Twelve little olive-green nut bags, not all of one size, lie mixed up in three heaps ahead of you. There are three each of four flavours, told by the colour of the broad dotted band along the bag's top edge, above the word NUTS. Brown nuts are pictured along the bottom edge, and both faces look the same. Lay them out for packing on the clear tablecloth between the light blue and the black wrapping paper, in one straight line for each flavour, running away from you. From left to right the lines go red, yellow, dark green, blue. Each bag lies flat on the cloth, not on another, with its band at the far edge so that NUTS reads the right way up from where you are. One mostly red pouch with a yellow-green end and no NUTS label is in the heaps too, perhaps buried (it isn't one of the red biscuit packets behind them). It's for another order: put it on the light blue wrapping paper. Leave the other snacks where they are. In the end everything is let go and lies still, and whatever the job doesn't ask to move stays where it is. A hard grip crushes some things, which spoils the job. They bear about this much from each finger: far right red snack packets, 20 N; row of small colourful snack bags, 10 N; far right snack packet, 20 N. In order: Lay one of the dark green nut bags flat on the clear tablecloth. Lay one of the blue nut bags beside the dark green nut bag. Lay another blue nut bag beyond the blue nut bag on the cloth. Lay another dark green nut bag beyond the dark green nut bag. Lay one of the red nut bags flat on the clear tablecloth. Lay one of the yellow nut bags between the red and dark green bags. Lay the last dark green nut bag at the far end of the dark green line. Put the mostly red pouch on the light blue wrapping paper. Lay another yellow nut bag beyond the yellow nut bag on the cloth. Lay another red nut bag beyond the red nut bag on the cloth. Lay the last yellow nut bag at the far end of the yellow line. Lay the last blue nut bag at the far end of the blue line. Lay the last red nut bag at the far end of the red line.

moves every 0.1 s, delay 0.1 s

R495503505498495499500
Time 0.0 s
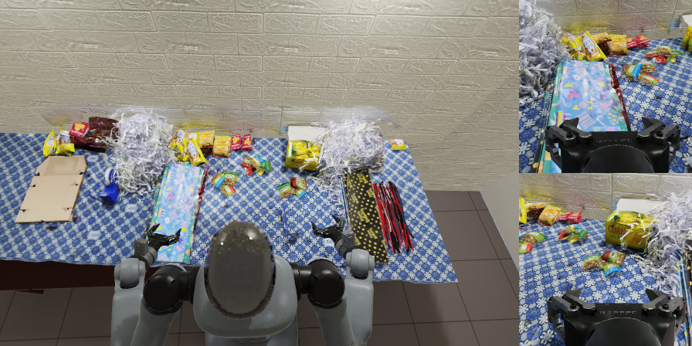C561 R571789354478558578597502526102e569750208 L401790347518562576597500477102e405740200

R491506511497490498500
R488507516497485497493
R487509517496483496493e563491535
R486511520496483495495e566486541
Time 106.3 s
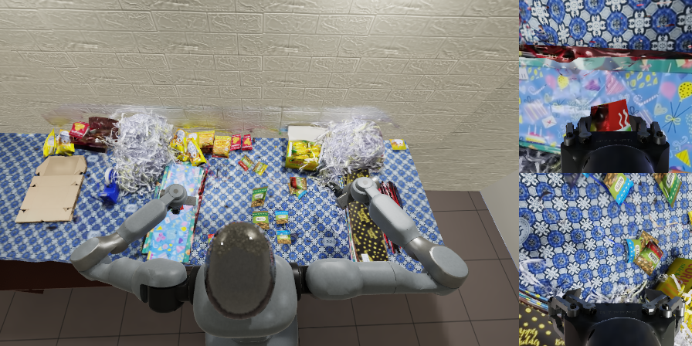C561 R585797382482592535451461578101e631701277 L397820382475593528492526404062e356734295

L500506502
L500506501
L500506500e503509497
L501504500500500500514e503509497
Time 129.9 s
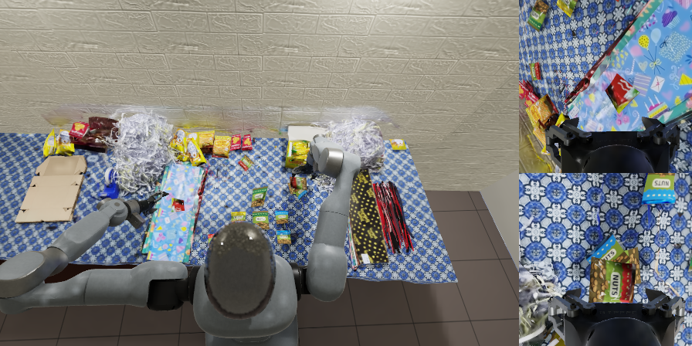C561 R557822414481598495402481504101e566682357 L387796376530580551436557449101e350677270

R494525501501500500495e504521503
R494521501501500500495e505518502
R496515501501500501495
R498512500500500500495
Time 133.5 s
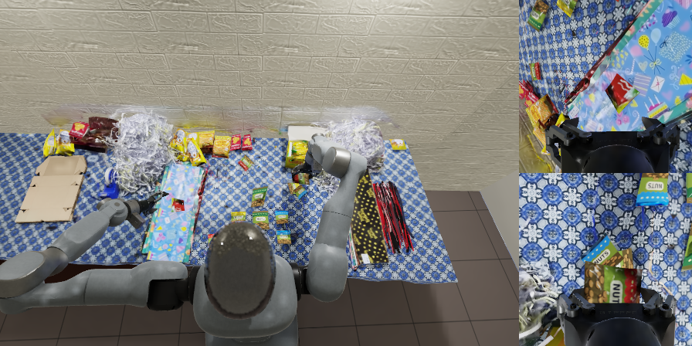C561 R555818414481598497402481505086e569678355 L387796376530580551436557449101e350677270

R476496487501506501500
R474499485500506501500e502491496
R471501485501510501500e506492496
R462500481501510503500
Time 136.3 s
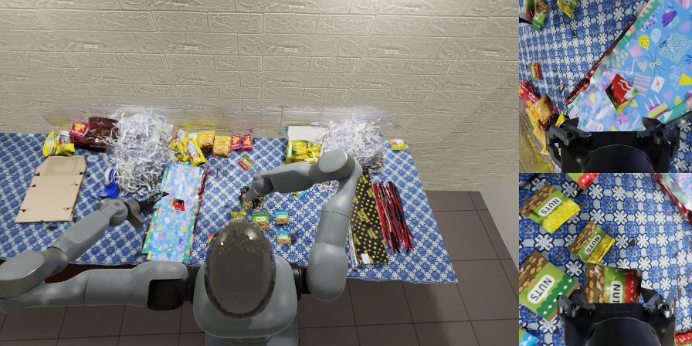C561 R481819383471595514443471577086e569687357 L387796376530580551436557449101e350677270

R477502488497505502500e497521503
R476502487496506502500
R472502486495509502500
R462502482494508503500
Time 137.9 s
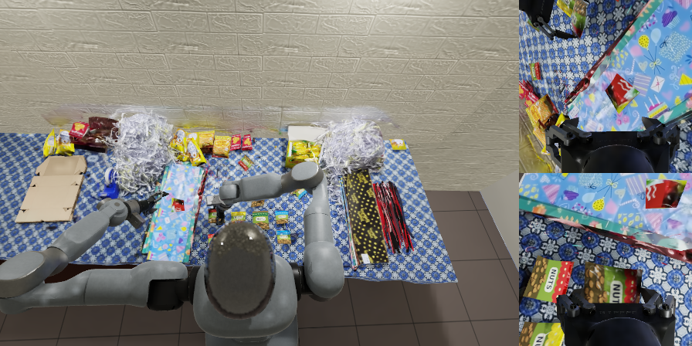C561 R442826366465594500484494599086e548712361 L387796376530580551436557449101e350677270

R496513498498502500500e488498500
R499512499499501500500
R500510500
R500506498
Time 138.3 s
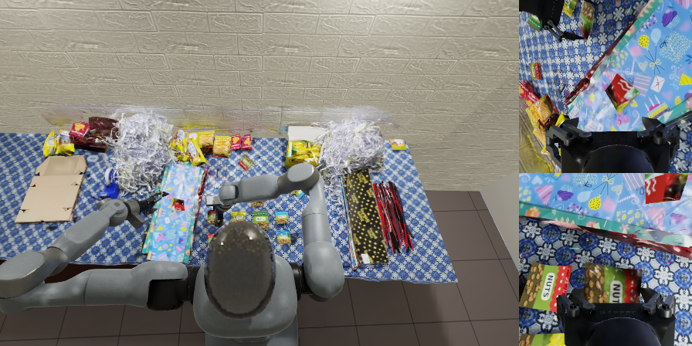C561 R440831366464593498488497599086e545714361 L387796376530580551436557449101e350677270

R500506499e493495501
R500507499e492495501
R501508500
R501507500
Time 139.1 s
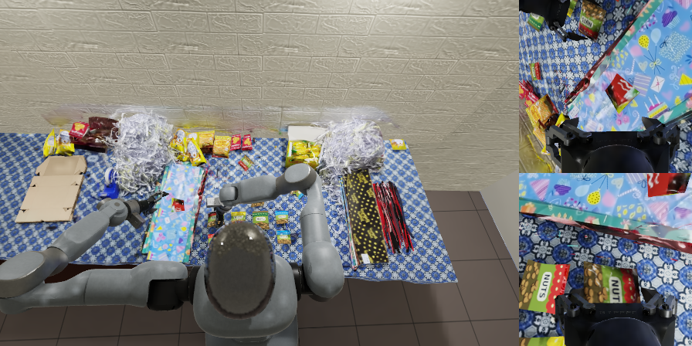C561 R440834366464593498488498599093e543714361 L387796376530580551436557449101e350677270

R500502499
R500502499
R501502499e497497500
hold
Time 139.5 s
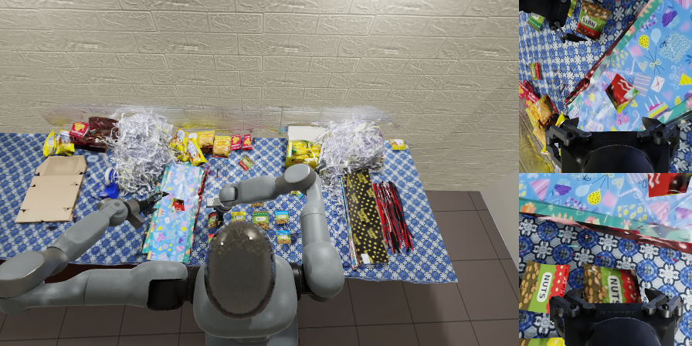C561 R440835366464593498489498599099e543715361 L387796376530580551436557449101e350677270

hold
hold
hold
R501495500
R502491500
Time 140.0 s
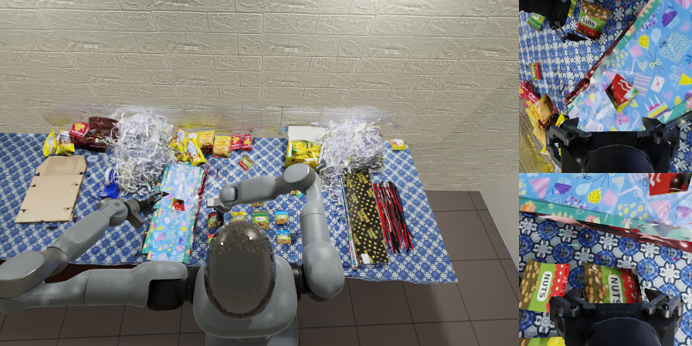C561 R440835366464593498488498599099e543713361 L387796376530580551436557449101e350677270

R506486501
R508482502
R512471505
R515463507
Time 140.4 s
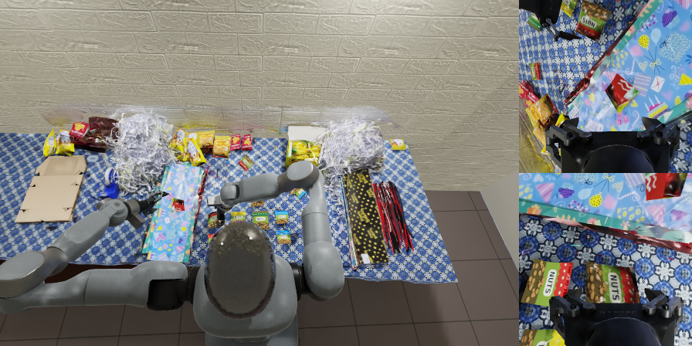C561 R443829366465593498488498599099e546709362 L387796376530580551436557449101e350677270

R523468512500500499500
R529478513e517468499
R530485514500499498500e515470498
R533492516500499497495
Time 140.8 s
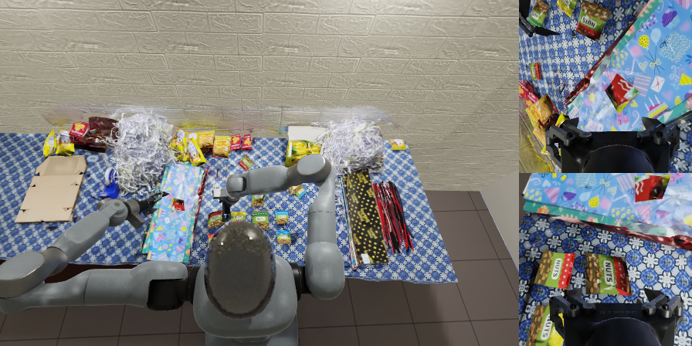C561 R451817370465594497487498599099e553698362 L387796376530580551436557449101e350677270

R534497517500499497495
R536501517500500497495
R535500517500500497495
R536500516500500497495
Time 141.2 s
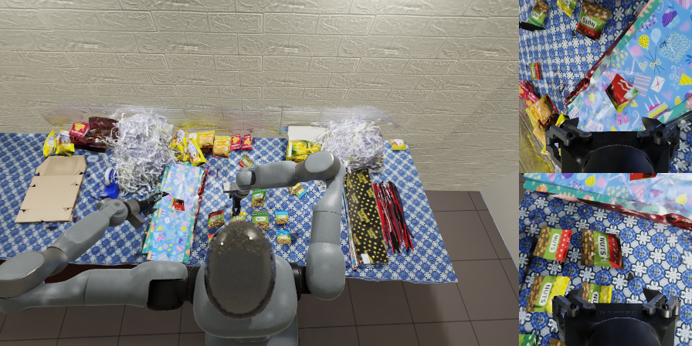C561 R464816375469595497486499599094e559692360 L387796376530580551436557449101e350677270

R535500517501500498495
R535500517500500498500
R535500516500500497500
R535500518500500497500
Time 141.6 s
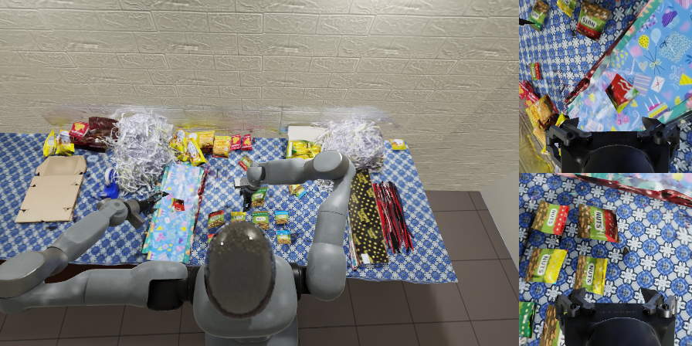C561 R478816381472596496484499599088e565688358 L387796376530580551436557449101e350677270

R535500517500500497500
R536500519500500497500
R535499518
R535499518500500498500
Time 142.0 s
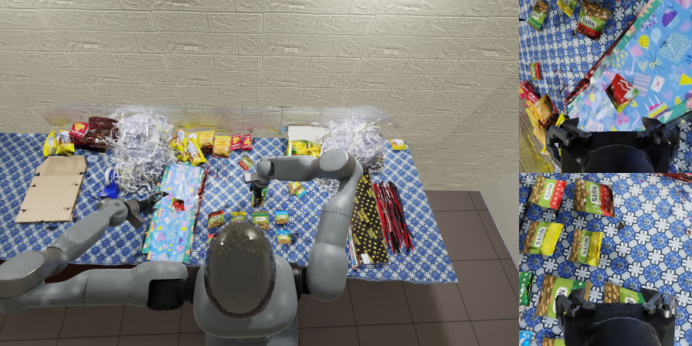C561 R491816387476597495483500598088e570685357 L387796376530580551436557449101e350677270

R536500517500500497500
R534500517501500497500
R535500518501500497500
R536499517e516503495
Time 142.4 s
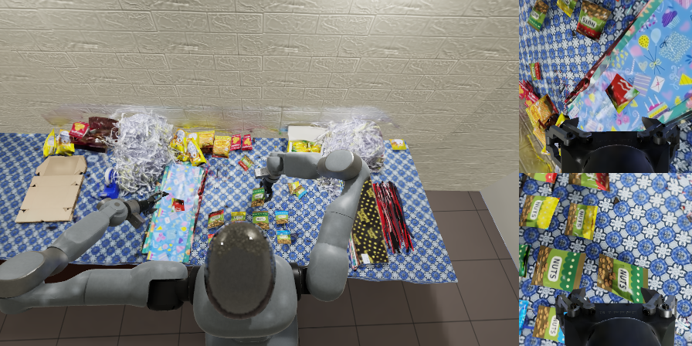C561 R505816392479598495481501598088e574683355 L387796376530580551436557449101e350677270

R536499518500500498500e517505495
R534500517499500498500
R533500516500500497500
R535501516
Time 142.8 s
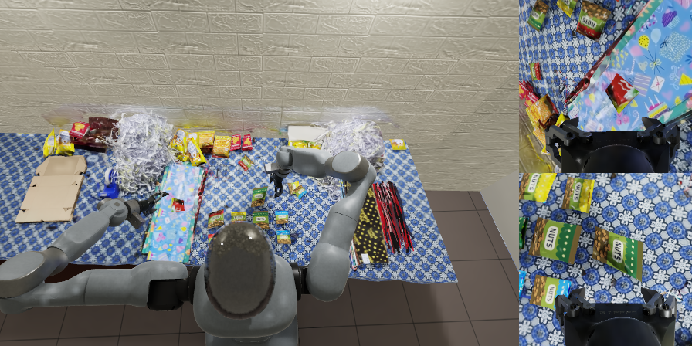C561 R518816399483598495480502598088e579684353 L387796376530580551436557449101e350677270

R535500516500500497500
R535499517500500497500
R526499514500500498500e509506497
R523500511500500497500e508507498
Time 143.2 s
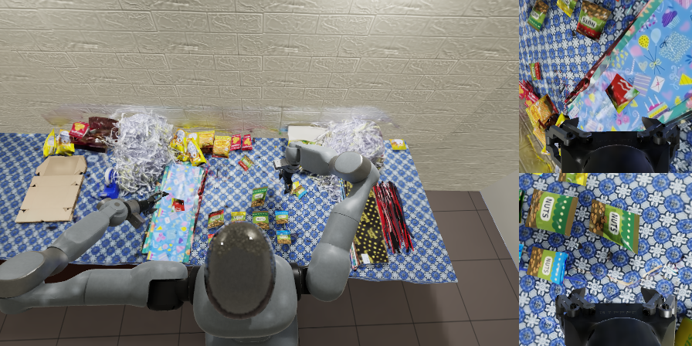C561 R531816404487599495479502598088e581684352 L387796376530580551436557449101e350677270

R518501509
R515500507500499499500
R515500506500500498500
R513500505499500497500
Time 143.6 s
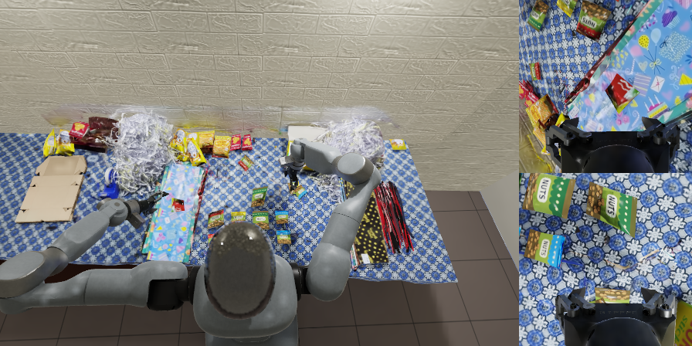C561 R538816407490599495478503597088e583686352 L387796376530580551436557449101e350677270

R511500505
R508501504500499499500
R508501502
R507501501500500498500
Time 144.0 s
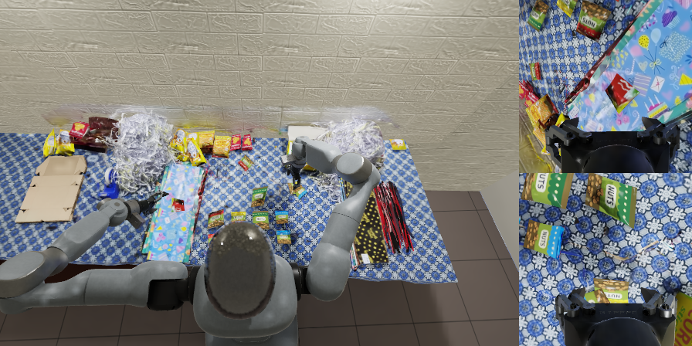C561 R542816409492599494477504597088e582686352 L387796376530580551436557449101e350677270

R507501501
R506500502
R506500503499499499500
R505500501
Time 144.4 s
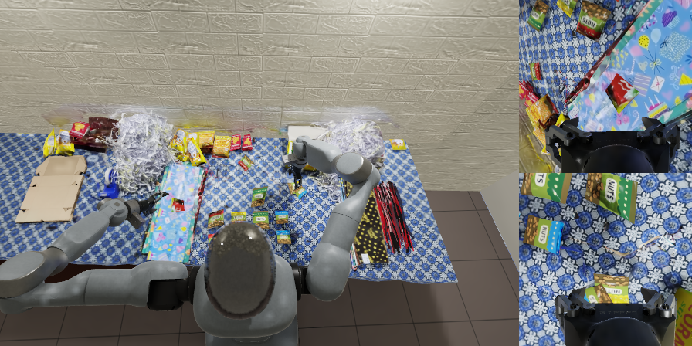C561 R544816410494600494477505597088e582686352 L387796376530580551436557449101e350677270

R502501500
hold
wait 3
R503511499499501506500
R505521499497501511500
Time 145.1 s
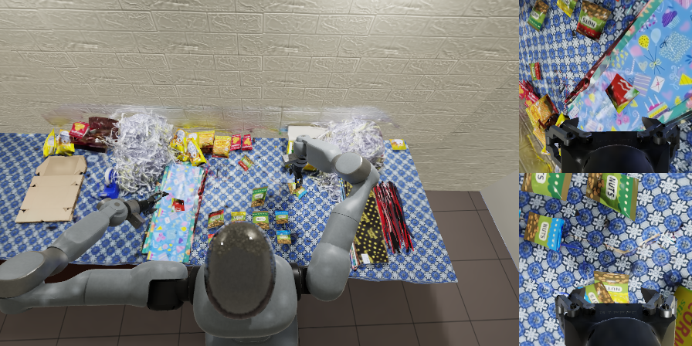C561 R544817410493599493476505597088e582687352 L387796376530580551436557449101e350677270

R509528499496503514500
R506528500497503515500
R504527500498502510495
R502526499499502505495
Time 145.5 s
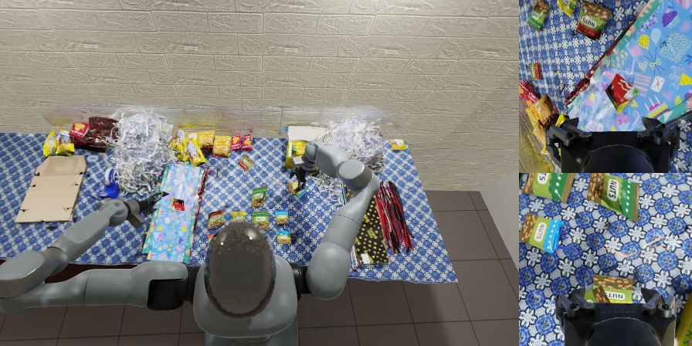C561 R546827409474596489476504597088e586698351 L387796376530580551436557449101e350677270

R495520499499501503494e500521500
R495516499500500501494e499517500
R496508501500500501494
R498502500500500500494
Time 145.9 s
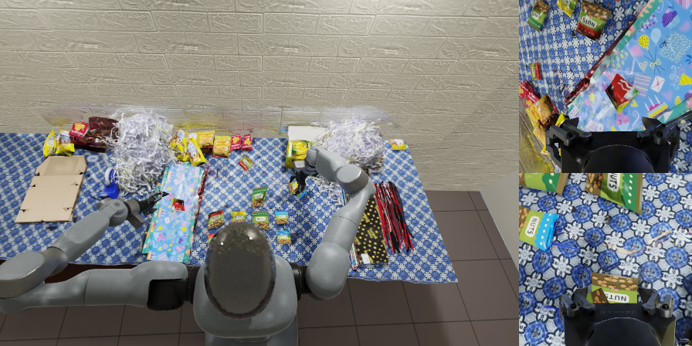C561 R545834408471595489477505597080e586706351 L387796376530580551436557449101e350677270

R499500501500501500494
R499500500500501500494
R499500499500500500494
R499501499500500500494
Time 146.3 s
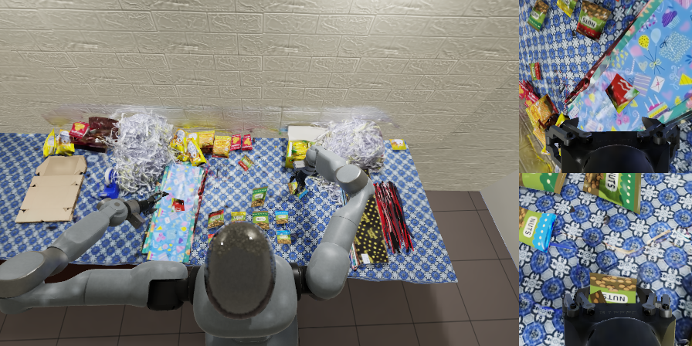C561 R545835409471595489477504597075e586706351 L387796376530580551436557449101e350677270

R499501499500500500495
R500501499500500500507
hold
hold
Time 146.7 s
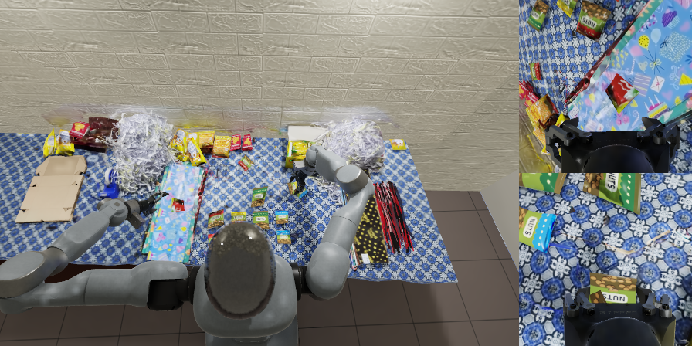C561 R545835409471595489477504597074e586706351 L387796376530580551436557449101e350677270

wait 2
R492497505
R484494511
R479482516
R481471517
